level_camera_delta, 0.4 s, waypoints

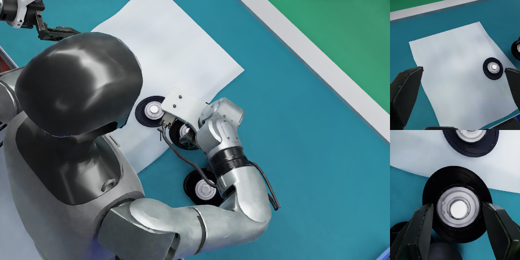R -7 1168 439, -34 92 20, 52 0 86, 44. L -220 992 593, 78 58 22, 31 -5 -95, 82. Camera 1230, 0 94 35, 100 0 0

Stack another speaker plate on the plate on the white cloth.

R456509538498500498484 L500500500
